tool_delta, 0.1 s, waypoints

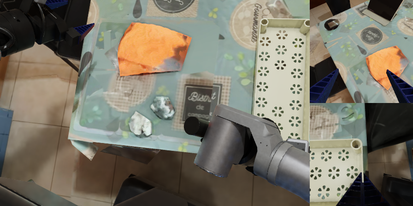R 148 788 20, 53 84 -7, -13 0 -99, 2. L -338 640 381, 50 64 58, 73 4 -68, 103. Camera 858, -20 96 20, 98 20 0

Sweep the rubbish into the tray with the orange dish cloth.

R493504493511501483498 L496510512495496506495
